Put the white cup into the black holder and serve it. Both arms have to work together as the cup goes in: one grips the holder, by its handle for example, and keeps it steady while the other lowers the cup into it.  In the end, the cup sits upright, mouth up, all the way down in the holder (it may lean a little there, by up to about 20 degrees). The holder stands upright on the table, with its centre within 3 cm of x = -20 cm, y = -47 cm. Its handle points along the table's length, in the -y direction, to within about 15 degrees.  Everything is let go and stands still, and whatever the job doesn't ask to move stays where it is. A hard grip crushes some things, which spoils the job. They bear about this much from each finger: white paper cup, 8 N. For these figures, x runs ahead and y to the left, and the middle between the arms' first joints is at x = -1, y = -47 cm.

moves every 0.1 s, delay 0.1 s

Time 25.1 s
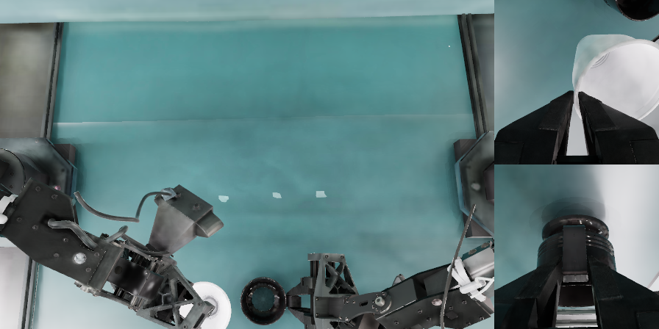C575 R512687239450587502500502400015 L474663242523596483579471447002

R500502502499496501490 L527504501499501499500
R501503502 L522503502
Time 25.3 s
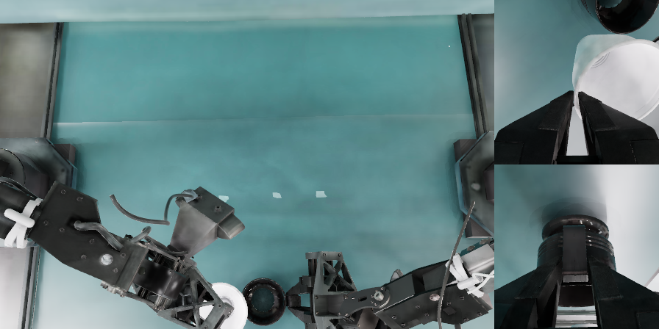C575 R512688239450586500502502400015 L479664242523596483579471446002

R501503501 L520502502
R501504501 L519502503
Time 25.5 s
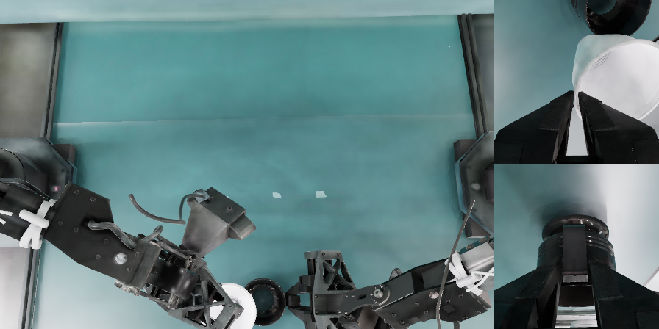C575 R512688239449586500503501400015 L482665242523596483579471446002

R501504501 L516501502500500500500
R502506502 L514501502
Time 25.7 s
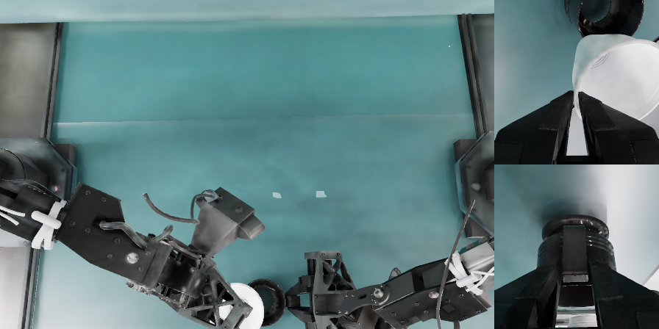C575 R512688239449586499503501400015 L484665242523596483579471445002

R503506502 L512502502
R502505502 L511502502
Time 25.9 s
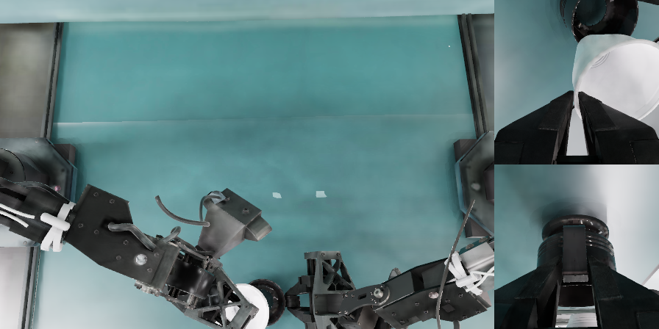C575 R512689239449586499503501400015 L485666242523596483578471445002

R502505502 L511502503
R501504502 L511501503
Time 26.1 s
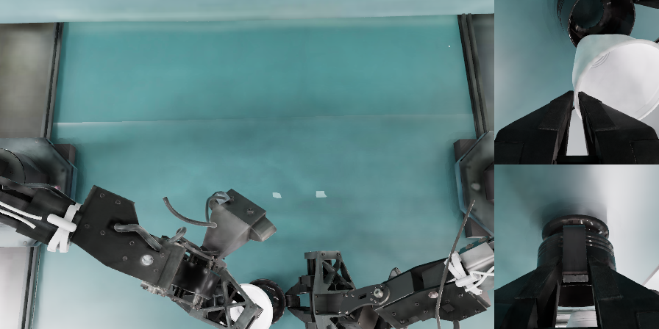C575 R512689239449586499503501400015 L487666242523596483578471445002

R502504502 L508500503
R502503502 L506499503
